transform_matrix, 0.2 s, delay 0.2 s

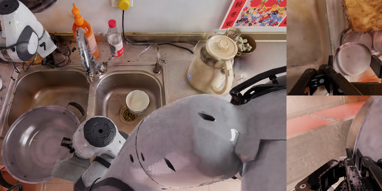R 245 226 71, 7 39 -92, 20 89 40, 11. L 652 373 51, 17 -4 -98, 98 -8 18, 65. Camera 93 8 818, 44 -2 -90, -2 -100 1
right matrix: -0.977 0.201 0.074 0.245 0.214 0.894 0.394 0.226 0.013 0.401 -0.916 0.071; gripper: 0.011
left matrix: 0.082 0.981 0.174 0.652 0.996 -0.076 -0.044 0.373 -0.030 0.177 -0.984 0.051; gripper: 0.065

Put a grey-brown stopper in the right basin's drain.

right gripper: 0.000
left matrix: -0.088 0.985 0.147 0.593 0.994 0.096 -0.052 0.377 -0.066 0.142 -0.988 0.084; gripper: 0.025
